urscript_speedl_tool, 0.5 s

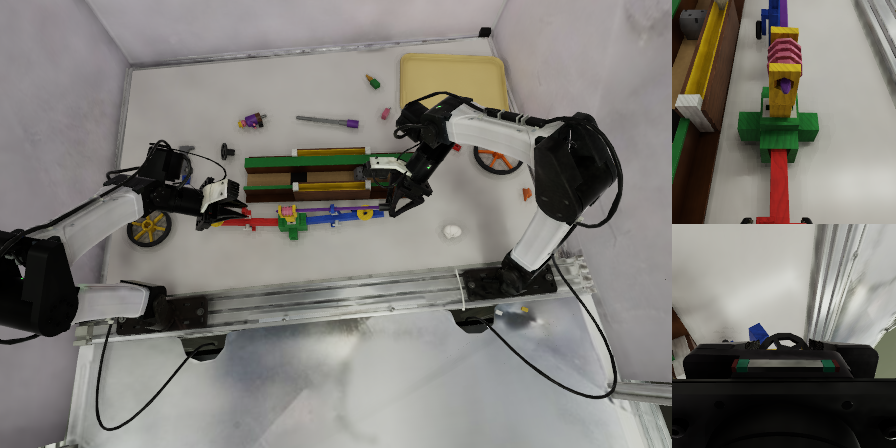R 116 771 337, -48 72 -50, 5 -55 -83, 45. L -224 769 324, 83 56 3, 3 1 -100, 20. Camera 885, -1 93 36, 100 2 0

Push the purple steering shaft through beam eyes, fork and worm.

speedl(in_tool([-0.030, -0.003, 0.018, 0.02, 0.00, 0.00]), a=5) # right
rq_move(253) # right
speedl(in_tool([-0.002, 0.000, 0.001, 0.00, -0.01, 0.01]), a=5) # left
rq_move(255) # left
